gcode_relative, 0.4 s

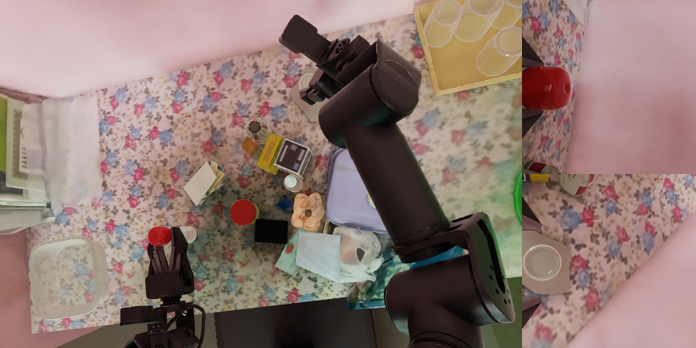R 545 -242 118, 33 38 -87, 76 -65 0, 63. L 277 110 135, 99 3 -13, 4 -99 11, 37. Camera 259 -257 870, 15 20 -97, -14 -97 -22

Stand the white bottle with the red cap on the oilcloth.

T1 G91 G1 X0.0 Y0.0 Z0.0 A0.0 B0.0 C0.0 S62.2
T2 G91 G1 X0.5 Y-1.8 Z-18.9 A5.4 B-1.6 C-4.9 S21.6
